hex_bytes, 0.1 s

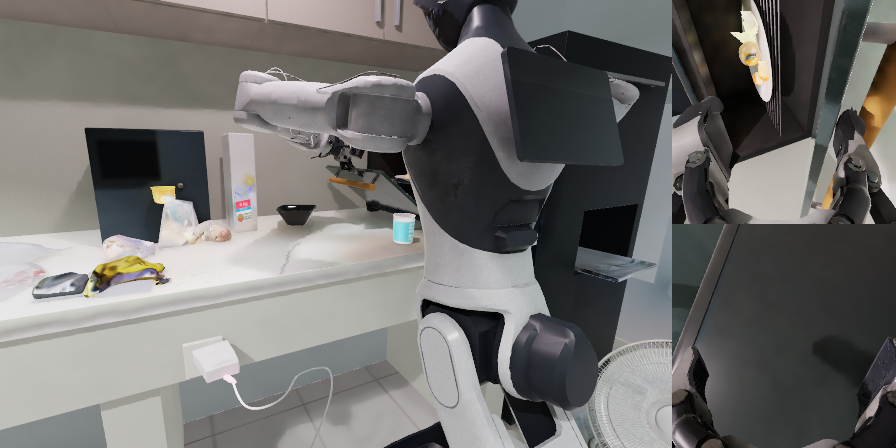R 414 -128 1292, -52 58 62, 77 0 64, 120. L 104 42 1158, 84 40 36, -35 92 -19, 81. Camera 279, 0 22 98, 100 0 0

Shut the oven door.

8008008008008008000007FF74484D7C280480255F
